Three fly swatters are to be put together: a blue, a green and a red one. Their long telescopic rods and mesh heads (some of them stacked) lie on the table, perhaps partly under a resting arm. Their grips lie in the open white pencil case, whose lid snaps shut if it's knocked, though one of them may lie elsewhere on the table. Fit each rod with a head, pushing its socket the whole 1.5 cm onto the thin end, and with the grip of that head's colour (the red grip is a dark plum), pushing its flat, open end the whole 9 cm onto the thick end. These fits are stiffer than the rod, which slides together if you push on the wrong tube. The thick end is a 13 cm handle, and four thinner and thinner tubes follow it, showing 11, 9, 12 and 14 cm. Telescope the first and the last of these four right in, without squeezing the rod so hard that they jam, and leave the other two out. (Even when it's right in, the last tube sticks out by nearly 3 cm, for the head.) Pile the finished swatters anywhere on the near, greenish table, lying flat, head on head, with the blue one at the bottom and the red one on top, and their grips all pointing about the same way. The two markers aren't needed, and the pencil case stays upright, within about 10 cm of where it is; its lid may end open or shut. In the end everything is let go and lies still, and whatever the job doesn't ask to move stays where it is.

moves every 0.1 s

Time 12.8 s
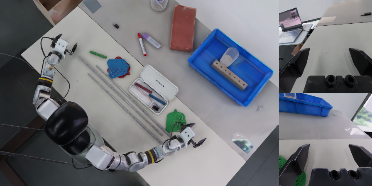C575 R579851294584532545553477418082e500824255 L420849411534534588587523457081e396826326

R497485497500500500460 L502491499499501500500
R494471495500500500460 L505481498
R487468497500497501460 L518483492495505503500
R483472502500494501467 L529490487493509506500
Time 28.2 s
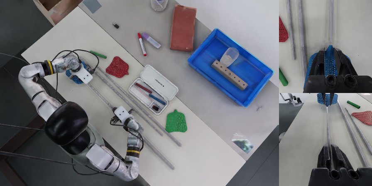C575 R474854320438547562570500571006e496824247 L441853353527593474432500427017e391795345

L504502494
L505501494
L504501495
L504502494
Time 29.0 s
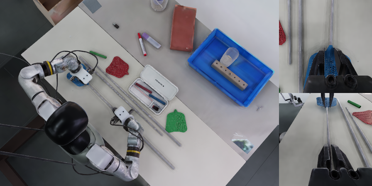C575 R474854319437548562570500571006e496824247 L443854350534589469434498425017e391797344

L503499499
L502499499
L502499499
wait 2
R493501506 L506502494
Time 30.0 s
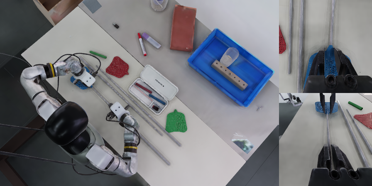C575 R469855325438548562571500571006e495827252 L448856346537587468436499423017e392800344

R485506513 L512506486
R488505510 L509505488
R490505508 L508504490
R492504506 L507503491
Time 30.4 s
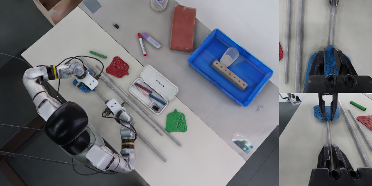C575 R465856329439549562571500570006e493828256 L451857343537587467436498423017e393802344

R493503506 L507503492499502499490
R494503505 L505502493
R494502505 L505501493
R494502505 L505501494
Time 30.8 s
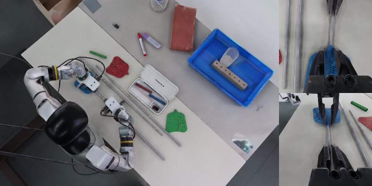C575 R463856331439550562571500570006e492829257 L452858342537587467436498423017e394803344

R494502504 L505501493
R494501504 L505500492
R495500503 L505499492499503498490
R496500502 L505498492499503498490
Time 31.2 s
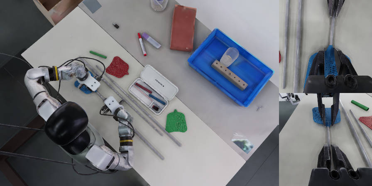C575 R462857331439551561571500570006e492829258 L452858342537587468437498422017e394804344

R496499502 L505498492499503498490
R496500501 L505498492499503498490
R496500501 L505498493499503498490
R497499501 L504498494499503498490
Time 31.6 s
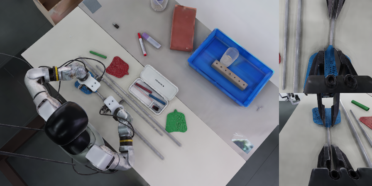C575 R462857331439551561571500570006e492829259 L452859342537587468437498422017e395804344

R497499501 L504498495499503498490
R498499501 L504498495499502498490
R498499501 L503498495
R498499501 L504498495
R498499500 L503498495
R498499500 L503498495
R498499500 L503498495
R498499500 L503498495
R498499500 L503498495
R498499500 L503498496
R498499501 L503498496
R499499499 L500498498
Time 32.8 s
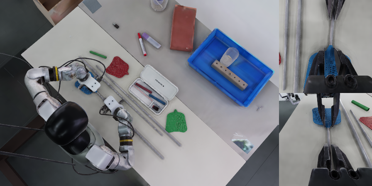C575 R462857332439551561571500571006e492829259 L452858341537587468437499423017e395804344

R501499497 L498498501
R501499498 L498498501499502499514
R501500498 L499499501499501499511
R501500498 L498501503500499501507
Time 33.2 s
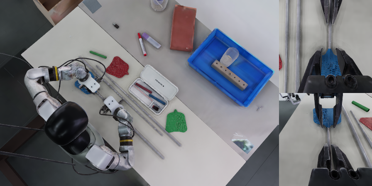C575 R462857331439550561570499571006e492829259 L453857340539585464433499426027e394804344

L496503506501497502500
R501500498 L495503507501497503500
R501500498 L494503507501497503500
R501500499499500500514 L495503506501497503500
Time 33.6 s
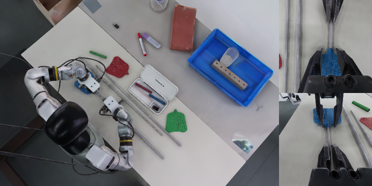C575 R462857331439550561570500571006e492829258 L453857340538585465434499425027e394804344

R501500500500500500514 L497502504
R502501500499500499509 L498501503
L499501502
L499500501
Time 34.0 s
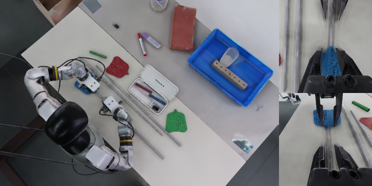C575 R462857331439550561571500571019e492829258 L452858341537586466435498424027e394803344

hold
hold
R503487498 L501491498
R504474496 L502481497
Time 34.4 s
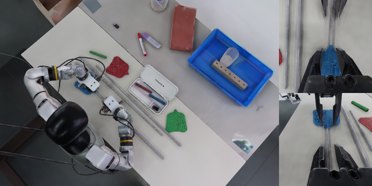C575 R463854331439551561571499571019e493828258 L452857342537587467435498424027e394803344

R513476486499500498500 L508482491498501497500
R521486477497500498500 L515487485495501495500
R525495474496501497500 L516493483495501494500
R524497474496501498500 L518496482495501494500
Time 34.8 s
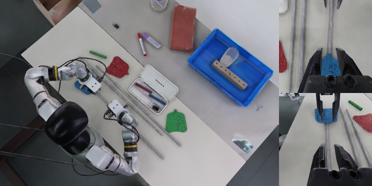C575 R470850323442556559571499571019e498824252 L456852338541583463435498424027e395803345

R526498473497500497500 L520498480495501494500
R528499471497500497500 L522499478494501494500
R519497481 L514500483495501496500
R520497482499500498500 L513500483495501496500
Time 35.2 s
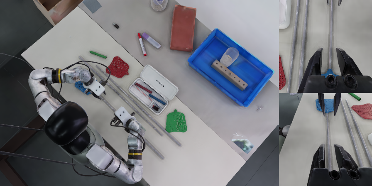C575 R478850314444561556571500571019e500819243 L462852332546578458434499425027e398808345

R524499478498500497500 L516500481495502495500
R530501471496501496500 L520500476494502494500
R522500480498502498500 L514500483496502496500
R523499481498501498500 L513500484496501496488
